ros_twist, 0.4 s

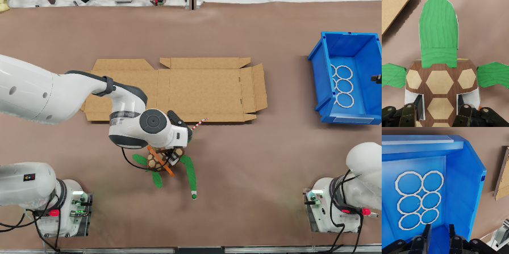R 407 -689 215, 44 43 -79, 0 88 48, 27. L 163 119 80, 0 0 -100, -74 -68 0, 47. Camera -96 21 1036, 36 0 -93, -1 -100 0

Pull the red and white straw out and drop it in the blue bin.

right_twist: {linear: {x: -0.011, y: 0.084, z: 0.018}, angular: {x: -0.13, y: 0.07, z: 0.72}}
right_gripper: {position: 0.026}
left_twist: {linear: {x: 0.000, y: 0.000, z: 0.000}, angular: {x: 0.00, y: 0.00, z: 0.00}}
left_gripper: {position: 0.007}
